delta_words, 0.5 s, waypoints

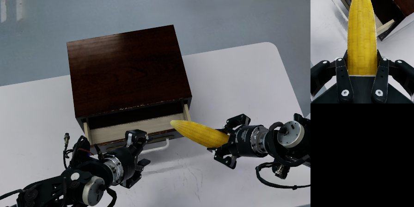R 159 923 290, -51 82 26, 38 -6 92, 50. L -20 903 260, 49 73 49, 13 -61 78, 61. Camera 1155, 0 92 40, 100 0 0

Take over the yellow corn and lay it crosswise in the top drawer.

R left 21 up 5 near 16 tipaway 1 ccw 7 tipleft 1 close 40 L right 22 up 31 away 8 tipnear 6 cw 2 tipleft 4 open 1
